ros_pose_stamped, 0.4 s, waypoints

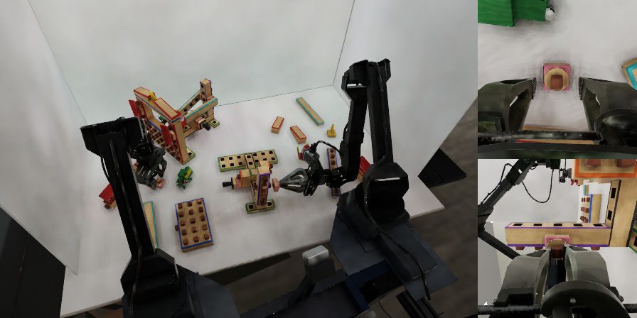R 188 -118 129, 21 98 0, 1 0 -100, 12. L 433 245 21, 0 0 -100, -80 61 0, 50. Camera -220 190 828, 60 -24 -76, -38 -92 -1
right_pose: {position: {x: 0.1877, y: -0.1179, z: 0.1285}, orientation: {x: -0.704, y: 0.071, z: -0.075, w: 0.703}}
right_gripper: {position: 0.0123}
left_pose: {position: {x: 0.4326, y: 0.2453, z: 0.0208}, orientation: {x: 0.444, y: -0.896, z: -0.002, w: 0.001}}
left_gripper: {position: 0.0498}

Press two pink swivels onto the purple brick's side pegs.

right_pose: {position: {x: 0.1883, y: -0.1175, z: 0.1285}, orientation: {x: -0.704, y: 0.065, z: -0.071, w: 0.704}}
right_gripper: {position: 0.0000}
left_pose: {position: {x: 0.4321, y: 0.2465, z: 0.0158}, orientation: {x: 0.446, y: -0.895, z: -0.001, w: 0.002}}
left_gripper: {position: 0.0502}
